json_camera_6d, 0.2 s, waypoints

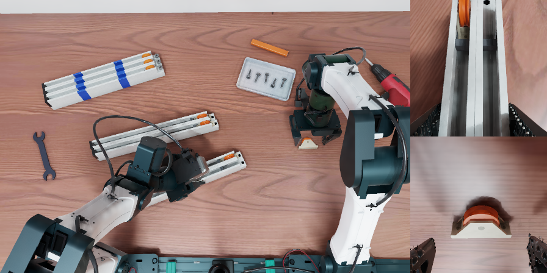R 276 12 907, 5 64 77, 100 -4 -2, 71. L -21 98 879, 69 -1 72, 36 87 -33, 42. Camera 900, -4 -34 -94
{"right": {"position": [0.276, 0.012, 0.907], "rotation": [-0.018, -0.769, 0.639, 0.999, -0.043, -0.023], "gripper": 0.071}, "left": {"position": [-0.021, 0.098, 0.879], "rotation": [0.627, -0.493, -0.603, 0.364, 0.870, -0.332], "gripper": 0.042}}

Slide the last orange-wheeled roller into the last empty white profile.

{"right": {"position": [0.276, 0.021, 0.912], "rotation": [-0.018, -0.755, 0.655, 0.999, -0.038, -0.017], "gripper": 0.072}, "left": {"position": [-0.021, 0.098, 0.879], "rotation": [0.627, -0.493, -0.603, 0.365, 0.870, -0.332], "gripper": 0.000}}
